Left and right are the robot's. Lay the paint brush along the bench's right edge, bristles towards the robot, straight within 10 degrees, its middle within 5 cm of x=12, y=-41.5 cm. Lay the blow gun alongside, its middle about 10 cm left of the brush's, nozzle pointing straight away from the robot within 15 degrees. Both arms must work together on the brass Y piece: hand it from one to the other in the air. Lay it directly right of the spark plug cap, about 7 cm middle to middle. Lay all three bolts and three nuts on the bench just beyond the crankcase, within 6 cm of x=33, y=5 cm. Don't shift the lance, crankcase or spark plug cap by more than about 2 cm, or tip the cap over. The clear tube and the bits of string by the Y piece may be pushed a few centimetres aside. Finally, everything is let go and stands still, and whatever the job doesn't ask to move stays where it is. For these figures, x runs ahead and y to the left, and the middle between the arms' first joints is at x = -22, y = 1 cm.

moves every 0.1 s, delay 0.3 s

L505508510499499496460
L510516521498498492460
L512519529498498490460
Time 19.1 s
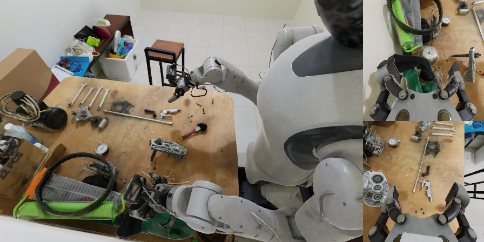C555 R483656400418558500499499600121e605653393 L465654281423559524530501595121e585649253

L512520528498497490460
L512522526499494490460
L512525524499491490462
L512527522499488491478
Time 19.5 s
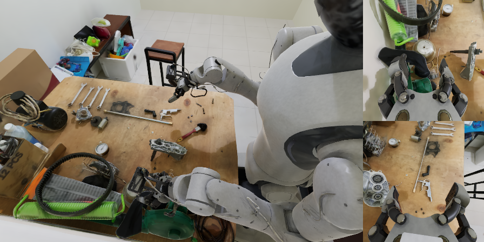C555 R483656400418558500499499600121e605653393 L469660287428567519527501596077e584649257

L513528520499486492491
L513528516499484492500
L512526512499484493500
L507516509500491496500
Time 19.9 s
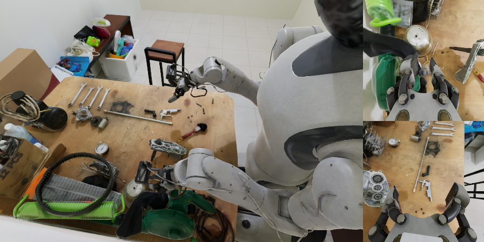C555 R483656400418558500499499600121e605653393 L474671296437577505509501600025e584650267

Re500500500 L502505505e497500498
L502508501499494499500
Re500500500 L502507501499494499500e496500498
L504510505500494498500
